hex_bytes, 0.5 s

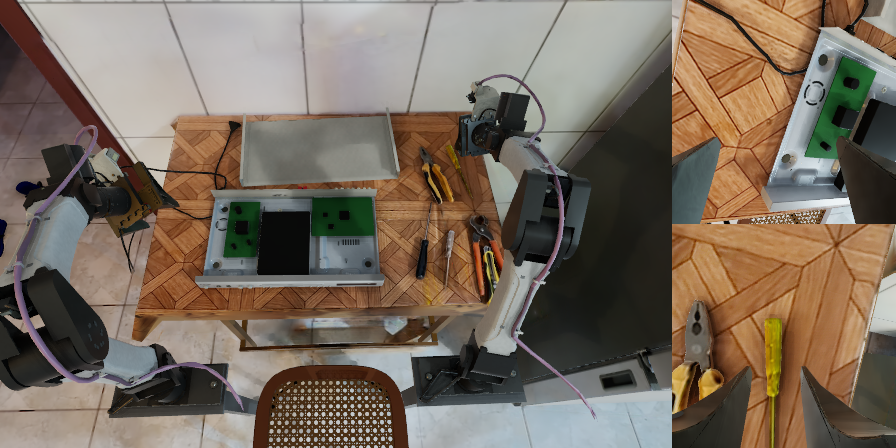R 350 779 663, -18 63 75, 97 -1 24, 36. L -382 729 416, 21 80 57, 83 -45 34, 87. Camera 856, 1 88 47, 100 -1 0

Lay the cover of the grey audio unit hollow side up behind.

8068027F78008008009638F693B7656E36E03DF000
